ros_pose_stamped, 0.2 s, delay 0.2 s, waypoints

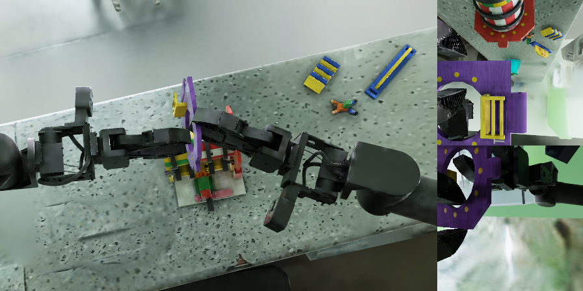R 408 -24 369, 49 86 16, -1 -18 98, 32. L 412 12 266, 0 -98 -18, 0 -18 98, 44. Camera 148 -13 1018, 31 -5 -95, -17 -99 0
right_pose: {position: {x: 0.4081, y: -0.0238, z: 0.3690}, orientation: {x: 0.193, y: 0.618, z: 0.743, w: 0.167}}
right_gripper: {position: 0.0321}
left_pose: {position: {x: 0.4118, y: 0.0116, z: 0.2659}, orientation: {x: 0.767, y: -0.001, z: 0.002, w: 0.641}}
left_gripper: {position: 0.0440}

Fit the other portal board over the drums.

right_pose: {position: {x: 0.4074, y: -0.0236, z: 0.3687}, orientation: {x: 0.192, y: 0.620, z: 0.742, w: 0.166}}
right_gripper: {position: 0.0002}
left_pose: {position: {x: 0.4109, y: 0.0276, z: 0.2687}, orientation: {x: 0.768, y: -0.002, z: 0.002, w: 0.640}}
left_gripper: {position: 0.0462}
